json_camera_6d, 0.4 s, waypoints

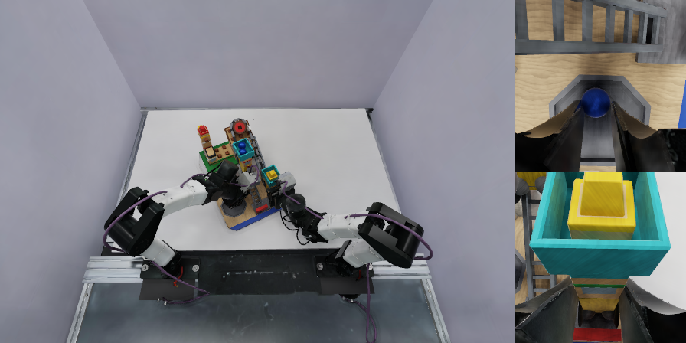R 61 63 960, -45 -64 62, 89 -39 24, 31. L -73 110 1001, 50 18 84, 49 74 -45, 27. Camera 950, 1 -51 -86
{"right": {"position": [0.061, 0.063, 0.960], "rotation": [-0.092, -0.659, -0.746, 0.889, -0.392, 0.236], "gripper": 0.031}, "left": {"position": [-0.073, 0.110, 1.001], "rotation": [0.710, -0.644, -0.284, 0.492, 0.743, -0.455], "gripper": 0.027}}

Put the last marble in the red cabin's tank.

{"right": {"position": [0.061, 0.063, 0.960], "rotation": [-0.092, -0.660, -0.746, 0.890, -0.391, 0.236], "gripper": 0.017}, "left": {"position": [-0.078, 0.071, 0.848], "rotation": [0.672, -0.676, -0.304, 0.528, 0.724, -0.443], "gripper": 0.013}}
